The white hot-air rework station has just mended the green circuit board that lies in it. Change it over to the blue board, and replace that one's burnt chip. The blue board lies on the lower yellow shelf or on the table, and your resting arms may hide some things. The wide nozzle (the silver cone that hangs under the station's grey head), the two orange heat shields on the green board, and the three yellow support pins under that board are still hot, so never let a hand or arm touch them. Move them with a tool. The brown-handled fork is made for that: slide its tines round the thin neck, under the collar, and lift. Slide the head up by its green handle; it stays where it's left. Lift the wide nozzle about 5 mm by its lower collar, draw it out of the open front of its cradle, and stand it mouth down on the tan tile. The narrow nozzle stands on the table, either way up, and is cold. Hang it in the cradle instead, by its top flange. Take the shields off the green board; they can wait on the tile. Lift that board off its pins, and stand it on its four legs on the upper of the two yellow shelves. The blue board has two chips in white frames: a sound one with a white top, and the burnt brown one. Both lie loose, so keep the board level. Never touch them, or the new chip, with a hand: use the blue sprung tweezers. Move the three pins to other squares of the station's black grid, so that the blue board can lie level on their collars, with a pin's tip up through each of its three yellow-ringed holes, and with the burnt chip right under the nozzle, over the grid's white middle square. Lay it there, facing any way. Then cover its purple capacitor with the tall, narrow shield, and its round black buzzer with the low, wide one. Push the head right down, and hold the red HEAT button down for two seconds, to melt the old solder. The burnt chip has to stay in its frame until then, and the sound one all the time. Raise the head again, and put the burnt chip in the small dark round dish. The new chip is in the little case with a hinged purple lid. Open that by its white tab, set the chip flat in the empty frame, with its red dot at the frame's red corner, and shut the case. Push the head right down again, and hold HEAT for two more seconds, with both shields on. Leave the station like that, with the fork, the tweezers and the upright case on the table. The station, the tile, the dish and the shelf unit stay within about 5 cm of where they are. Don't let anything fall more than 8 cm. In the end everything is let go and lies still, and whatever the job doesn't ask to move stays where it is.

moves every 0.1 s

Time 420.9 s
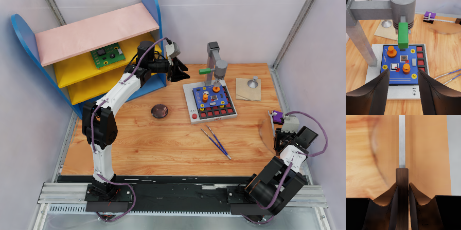C558 R614730352511570571599496489016 L513669407597517515516499401041

hold
R503495500502501499490
R505491500503502497490
R508487498504503495490
R511483497505504494490
R513484495505505495490
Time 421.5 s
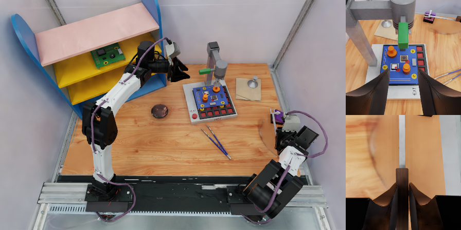C558 R615726352515567573599492488016 L513669407597517515516499401041

R514487493504506496490
R516490491503507497490
R516491490503507497490
R516492489503508498490
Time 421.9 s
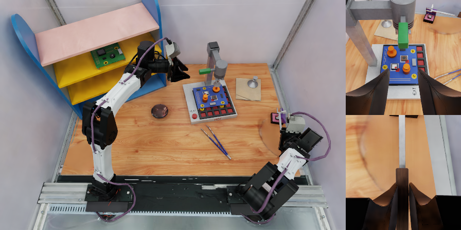C558 R618724350520565573598489482016 L513669407597517515516499401041

R516494488502508498490
R514496489501507499490
R511498490501506500490
R508499492501504500490
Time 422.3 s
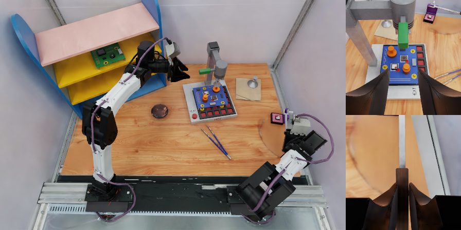C558 R623723348526564573596488475016 L513669407597517515516499401041

R505499495
R503499497
R501499497
R501499497
R501499497
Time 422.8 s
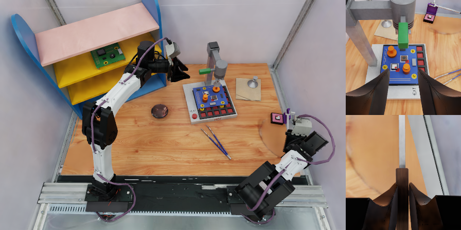C558 R624723347528563572596488474016 L513669407597517515516499401041

R501499498
hold
hold
R498501500
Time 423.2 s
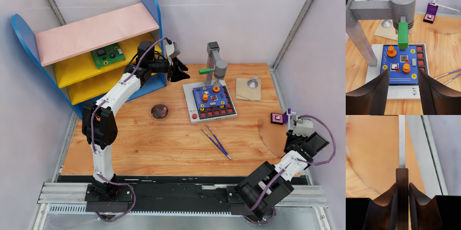C558 R624722347529563573595488473016 L513669407597517515516499401041

R498501500
R498501500
R498501500
R483508497497501505490 L500494501501500499500
R467516493494502509490 L500488501502500498500
R454515493493498510490 L508488503503499498500
R447517491492495510490 L516488505503499498500
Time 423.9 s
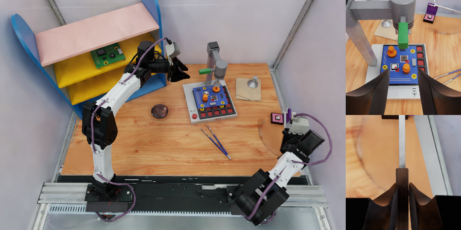C558 R618720348526562574596488477016 L513669407597517515516499401041

R434521488490486511490 L524492506503499499500
R424523486489478511490 L529499508
R416523485488474510490 L526511506499499500500
R414523484488472510490 L519519506497499501500
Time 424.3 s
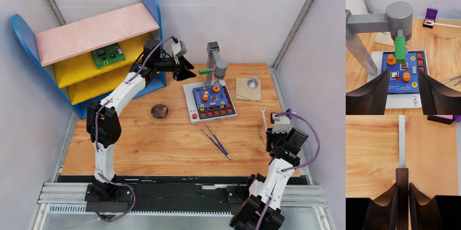C558 R597718349506563577600490500016 L520668407598516514514501401041

R412521487489471509490 L510513507
R416520488489472507490 L505506507
R416513495491472506490 L503501507
R419507502492473505490 L503501507
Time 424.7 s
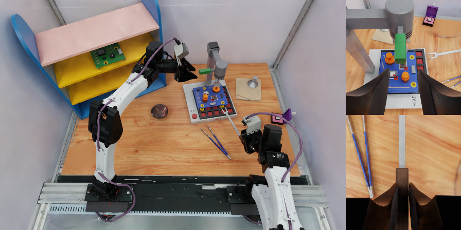C558 R568718349471564571591496541016 L521670408597517514515500401041

R424506505494479504490 L503501506
R427502510498484503490 L504501506
R430498513502492503490 L503500506
R432495516505498503490 L502500504
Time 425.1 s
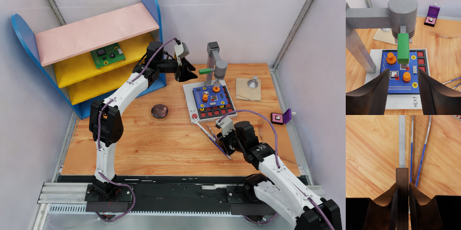C558 R543722346452568555576502565016 L521671409597517516516499401041

R434497517506503504490 L501498502
R435500516506505504490 L501497500
R449513511505505502490 L501498499
R462522507504504501490 L501498499
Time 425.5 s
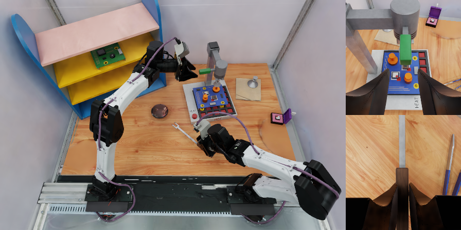C558 R524728346449570550571502570016 L521671410597517516516500401041

R478526509505505501490
R489531509504506501490
R497524507504506501490
R500514506503505501490
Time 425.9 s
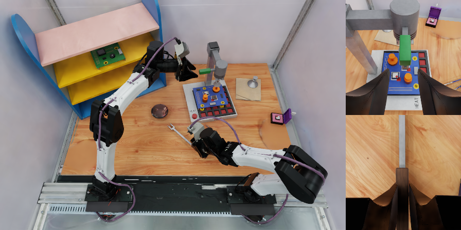C558 R520735347449569551572502569016 L521671409597517516516500401041

R500504505504504501490
R500502503503504501490
R503506501502504499490
R505508499501503498490
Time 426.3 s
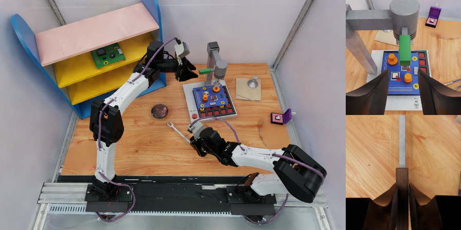C558 R518733349447565554573502569016 L522671409597517516516500401041

R506509498500503497490
R506510497500503497490
R506510497499503497490
R506509497499502498490
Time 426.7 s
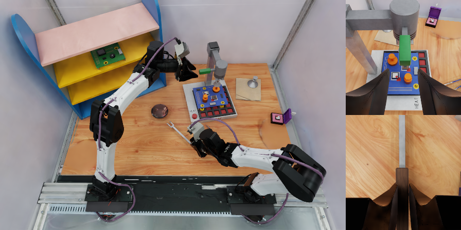C558 R519735348449566555574501568016 L522671409597517516516500401041

R504505499
R502501500
hold
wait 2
R498501502501500501490 L506503500499500501500
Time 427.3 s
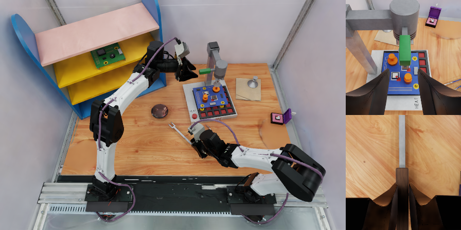C558 R519736348450566555574500567016 L522670409597517516516500401041

R496502503502500502490 L513506501497499502500
R497506503 L520508502497499502500
R499511501 L523513502496500502500
R500511500500500500490 L520517503496500502500
